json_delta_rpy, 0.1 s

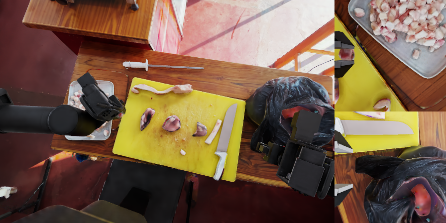R 323 -407 186, 21 -20 -96, -3 -98 19, 53. L 290 153 85, 0 -1 -100, 85 -53 1, 20. Camera 240 -70 734, 18 6 -98, 31 -95 0

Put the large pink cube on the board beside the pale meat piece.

{"right": {"grip": 0.51}, "left": {"position": {"x": 5.5, "y": -12.5, "z": -1.1}, "rotation": {"roll": 0.2, "pitch": 0.0, "yaw": 0.7}, "grip": 0.18}}
